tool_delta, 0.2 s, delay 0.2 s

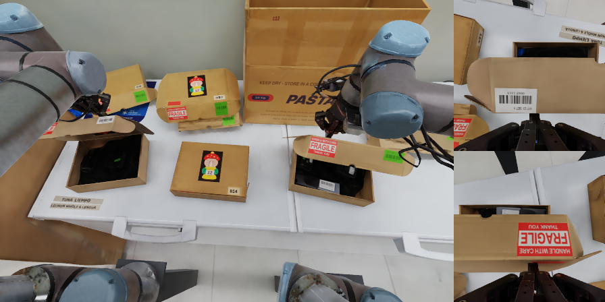R 288 519 351, 2 100 7, -97 0 24, 0. L -427 502 432, -1 100 7, -99 0 -12, 0. Camera 750, -3 87 50, 100 4 0

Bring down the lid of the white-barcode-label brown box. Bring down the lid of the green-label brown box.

R523500514500501500499 L531499509
